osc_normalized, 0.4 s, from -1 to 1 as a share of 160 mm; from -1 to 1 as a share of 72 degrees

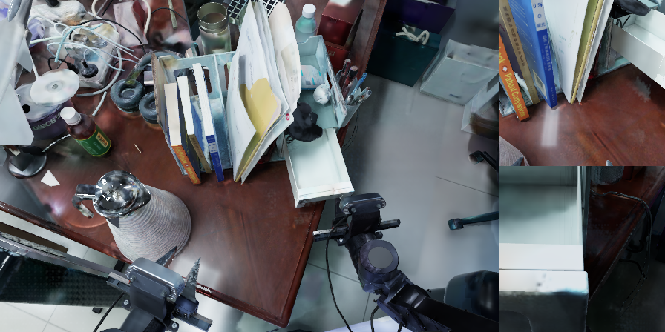R 322 -232 77, 95 -7 -31, -7 -100 0, 20. L 253 96 201, 76 -56 -32, -59 -80 -2, 41. Camera 151 8 779, 38 -8 -92, -22 -97 0

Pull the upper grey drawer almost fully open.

[0.001, 0.002, 0.001, 0.006, -0.003, 0.003, 1.00, 0.000, 0.000, 0.000, 0.000, 0.000, 0.000, 0.05]
